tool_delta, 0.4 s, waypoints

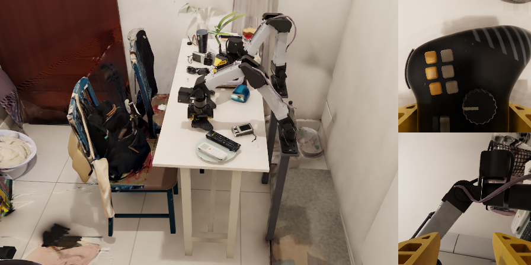R 71 957 1602, -52 -11 -85, -15 99 -3, 45. L -1 1163 1489, 2 92 40, 100 -2 0, 68. Camera 1203, 0 65 76, 100 1 0

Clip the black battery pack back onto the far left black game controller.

R500500500500500500501 L495504505498497500478
